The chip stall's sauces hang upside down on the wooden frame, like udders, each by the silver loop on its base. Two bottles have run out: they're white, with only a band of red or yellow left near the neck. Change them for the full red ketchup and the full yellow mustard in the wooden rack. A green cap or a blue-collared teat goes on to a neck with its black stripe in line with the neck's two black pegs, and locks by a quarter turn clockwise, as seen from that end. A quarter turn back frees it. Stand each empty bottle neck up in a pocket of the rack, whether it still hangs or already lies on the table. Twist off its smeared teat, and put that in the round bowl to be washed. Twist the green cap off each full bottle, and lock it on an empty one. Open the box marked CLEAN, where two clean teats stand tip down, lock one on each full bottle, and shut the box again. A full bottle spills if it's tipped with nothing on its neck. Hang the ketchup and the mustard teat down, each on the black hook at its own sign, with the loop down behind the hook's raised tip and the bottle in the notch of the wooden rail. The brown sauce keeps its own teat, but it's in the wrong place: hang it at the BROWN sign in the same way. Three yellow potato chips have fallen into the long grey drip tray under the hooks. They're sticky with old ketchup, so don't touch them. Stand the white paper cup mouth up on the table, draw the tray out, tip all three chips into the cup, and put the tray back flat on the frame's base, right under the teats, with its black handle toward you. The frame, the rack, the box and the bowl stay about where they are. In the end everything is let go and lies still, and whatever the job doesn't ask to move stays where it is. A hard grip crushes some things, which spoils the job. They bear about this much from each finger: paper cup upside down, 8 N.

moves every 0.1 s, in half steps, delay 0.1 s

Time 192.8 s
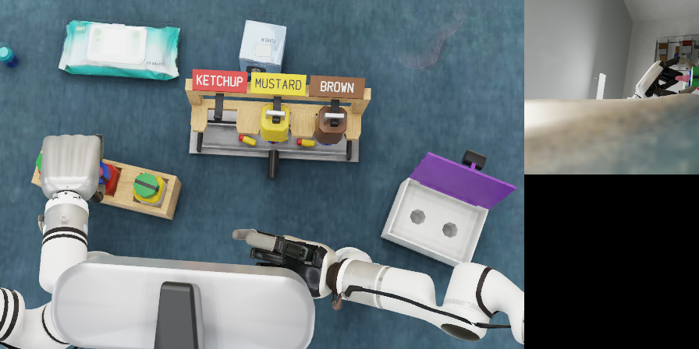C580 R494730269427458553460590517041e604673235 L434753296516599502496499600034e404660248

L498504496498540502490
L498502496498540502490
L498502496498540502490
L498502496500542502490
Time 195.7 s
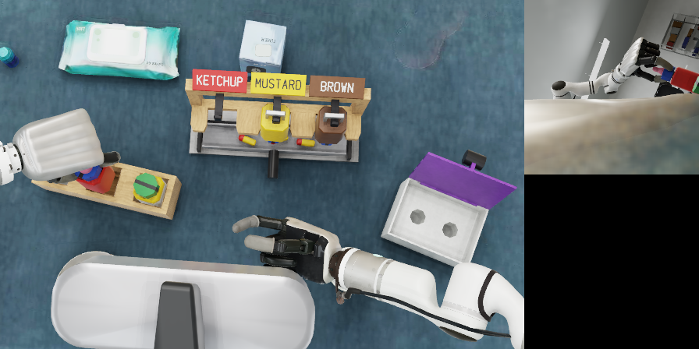C580 R494730270417453530467585541047e607680228 L434736294506599486593499536034e404643246

R498498504531490490506 L518452461506522494490
R498498502531490490506 L521466451505528492490
R498498502533490490507 L529472446503530490490
R498498504531488490506 L529472452505528490490
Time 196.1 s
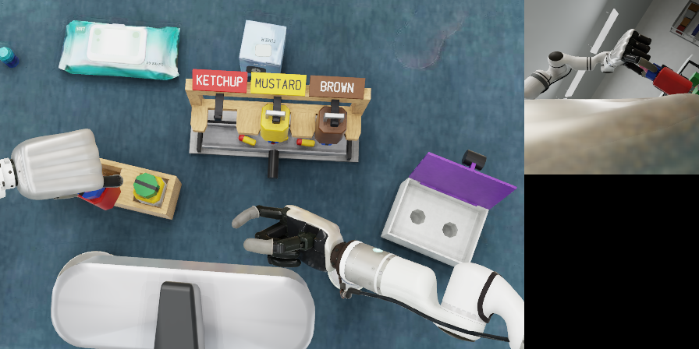C580 R494730270411455512469576557051e607683226 L438728285509599487598494519034e404640245

R498498504531488490506 L540474461507526486490
R498498504533490490505 L550474465507524482490
R498498504533490490507 L558478468507524480490
R498498502531490490506 L560482472505522480490
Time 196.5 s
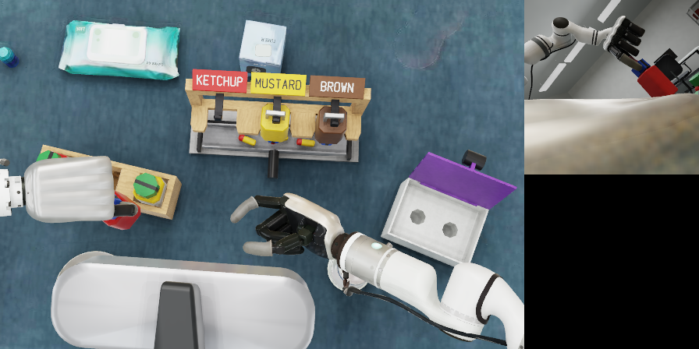C580 R493730271408462494469563571055e606686224 L446723278517598491599483500034e404641246

R500496504531490490505 L561484476507522480490
R498496504531488490500 L559484478509524479490
R498496502533488490500 L557488476509524479490
R498496502533490490500 L555490476511524481490
